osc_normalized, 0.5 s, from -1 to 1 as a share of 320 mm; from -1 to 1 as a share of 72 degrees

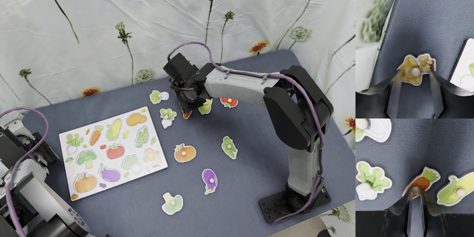R 378 -55 23, 39 5 -92, 13 -99 0, 12. L 347 422 23, 59 21 -78, 34 -94 0, 43. Camera -13 106 822, 41 -13 -90, -31 -95 0

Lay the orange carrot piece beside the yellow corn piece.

[0.002, 0.002, -0.003, -0.002, -0.001, -0.003, 0.10, 0.000, 0.000, 0.000, 0.000, 0.000, 0.000, -0.01]
